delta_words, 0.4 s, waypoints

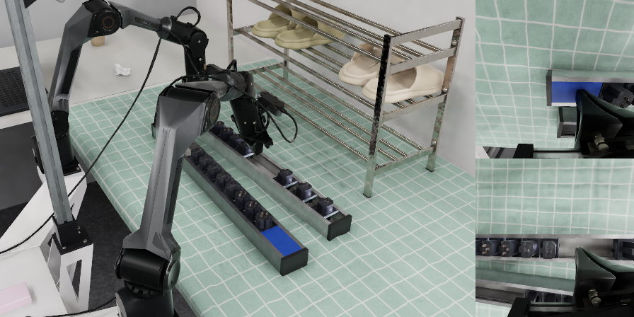R 52 701 1124, 23 94 25, 58 7 -81, 0. L -109 722 1359, 1 100 2, 57 1 -82, 0. Camera 777, 0 54 84, 100 0 0

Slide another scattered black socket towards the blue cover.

R right 5 up 17 near 13 tipnear 1 tipleft 1 L left 14 down 25 near 9 tipnear 2 tipleft 4
